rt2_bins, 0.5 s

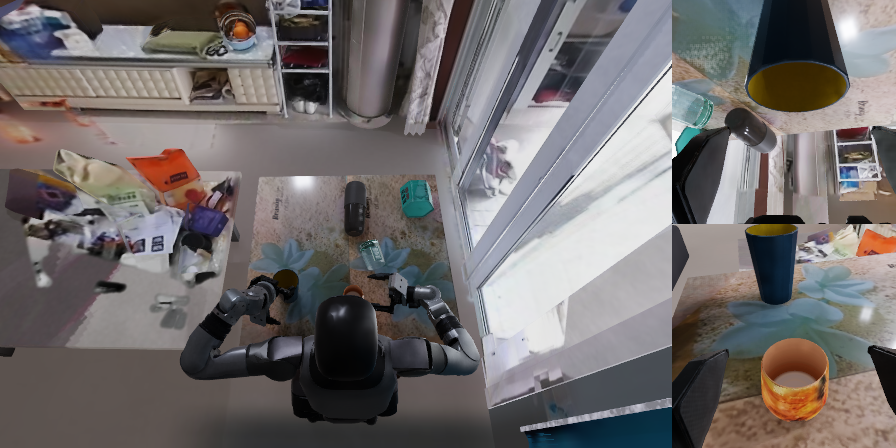R 227 -70 107, 18 95 -24, 98 -19 -2, 81. L 222 185 161, 59 -21 -78, 34 94 0, 81. Camera -183 18 1182, 51 1 -86, 2 -100 0

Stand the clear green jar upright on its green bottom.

0 173 124 133 141 155 52 1 128 128 128 128 127 128 0
